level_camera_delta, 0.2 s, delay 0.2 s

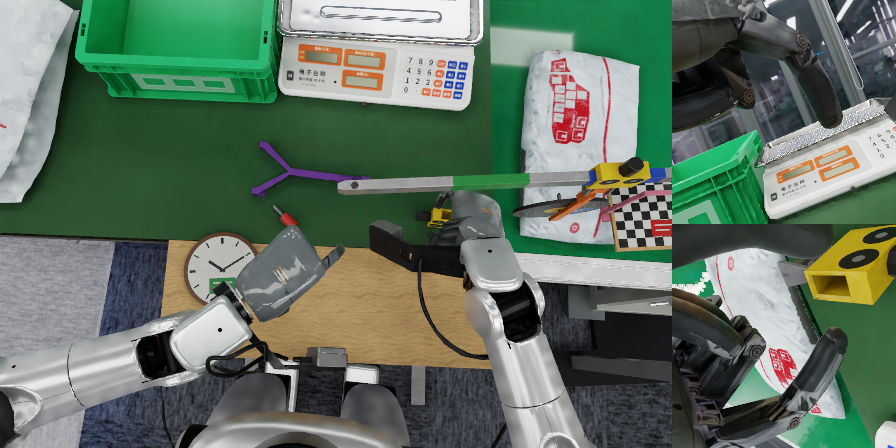R 155 814 177, 0 100 1, 29 -1 96, 39, tips 70 131 112, 68 149 132, 26 100 80, 22 99 84, 8 124 87. L -24 745 99, 32 79 52, -67 58 -46, 68, tips 47 -113 134, 25 -157 151, -11 -109 87, -17 -112 85, -26 -133 88. Camera 908, 0 98 20, 100 0 0

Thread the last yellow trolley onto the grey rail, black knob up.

R493509507500501500505t500500500i500500500r500500500 L500500500500500500502t500500500i500500500
